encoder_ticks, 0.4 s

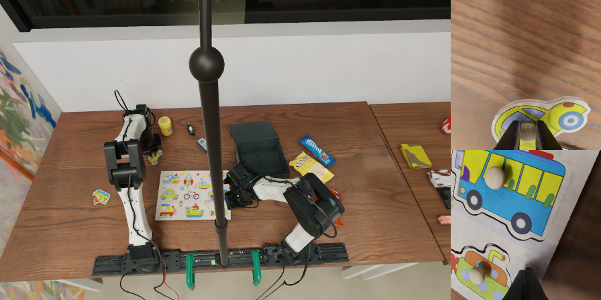R joints 37 89 36 -17 -16 24, 206 -37 20, 10 42 -90, 29 -88 -38, 0. L joints 5 129 106 -67 0 -14, 437 282 60, 1 0 -100, 31 -95 1, 12. Camera -199 1 997, 56 -3 -82, -5 -100 0
2468,3056,2457,1851,1864,2319,0,2103,3513,3257,1289,2050,1894,12

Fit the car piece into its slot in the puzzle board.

2468,3055,2441,1848,1869,2316,0,2067,3358,3047,1349,2043,2131,0
